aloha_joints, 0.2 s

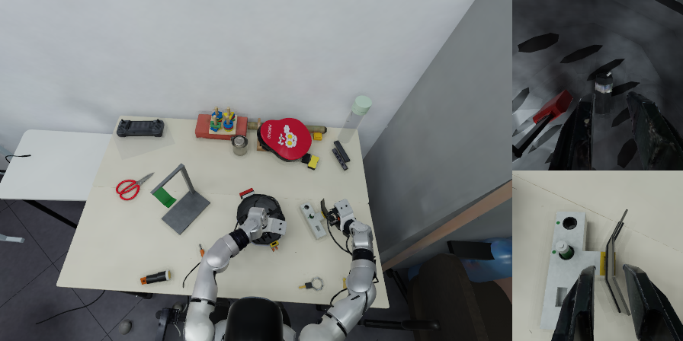R joints -82 -60 101 52 90 13 40, 430 -260 90, 62 37 -69, 51 -86 -1, 23. L joints -92 14 -82 46 -22 36 -69, 349 -13 54, -2 -22 -98, -99 11 0, 26. Camera 46 19 1061, 49 2 -87, 7 -100 2
[-1.612, 0.246, -1.430, 0.804, -0.387, 0.636, -1.197, 0.31, -1.429, -1.053, 1.771, 0.903, 1.576, 0.224, 0.697, 0.28]

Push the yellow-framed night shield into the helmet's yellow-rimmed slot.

[-1.602, 0.240, -1.432, 0.802, -0.386, 0.635, -1.189, 0.38, -1.497, -1.035, 1.863, 1.061, 1.432, 0.233, 0.985, 0.30]
